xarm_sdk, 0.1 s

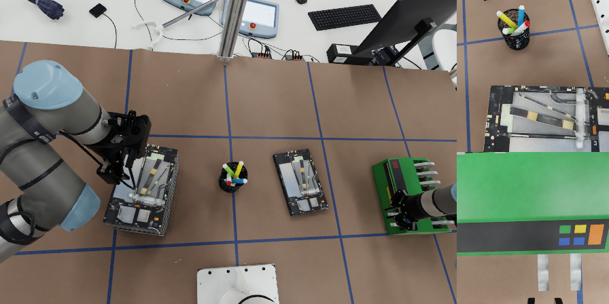R 260 -537 109, 0 0 -100, -100 4 0, 24. L 390 308 303, -6 -25 -97, -98 19 1, 88. Camera 149 195 980, 36 -18 -92, -7 -98 17
right.set_servo_cartesian([259.7, -536.9, 109.0, -179.8, 0.0, -92.3])
right.set_gripper_position(233)
left.set_servo_cartesian([390.1, 308.4, 303.5, 179.5, -14.9, -100.8])
left.set_gripper_position(850)

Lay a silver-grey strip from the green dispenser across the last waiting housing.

right.set_servo_cartesian([258.6, -554.4, 98.9, -179.9, -0.2, -92.3])
right.set_gripper_position(243)
left.set_servo_cartesian([390.1, 308.6, 303.6, 179.5, -14.9, -100.8])
